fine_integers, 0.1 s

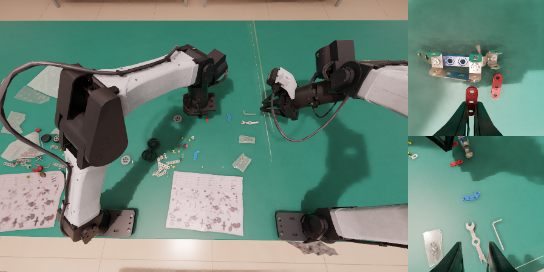R 341 -186 125, 22 66 -72, 94 -34 -2, 22. L 355 21 38, 3 -2 -100, 6 -100 2, 9. Camera 52 -3 556, 39 2 -92, 2 -100 -1
34120,-18589,12476,-20944,-14643,-8369,2177,35536,2061,3835,31205,989,395,850

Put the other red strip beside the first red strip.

34109,-18568,12483,-20943,-14643,-8368,2316,35377,2602,1786,31541,941,-150,508
